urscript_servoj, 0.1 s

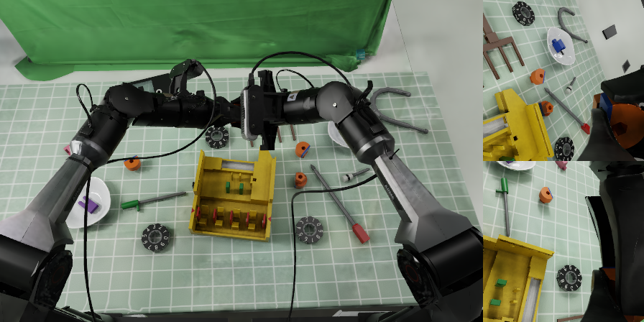R joints 22 101 -94 43 53 -95, 385 4 277, 31 72 -62, 88 4 48, 40. L joints -18 98 -87 -57 54 19, 383 11 282, 30 -81 -51, -37 -59 72, 30. Camera -1 -1 860, 44 0 -90, 0 -100 0
servoj([0.3889, 1.7622, -1.6398, 0.7435, 0.9287, -1.6544]) # right
rq_move(154) # right
servoj([-0.3174, 1.7086, -1.5218, -0.9880, 0.9366, 0.3333]) # left
rq_move(179) # left

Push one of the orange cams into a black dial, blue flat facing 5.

rq_move(120) # right
rq_move(255) # left
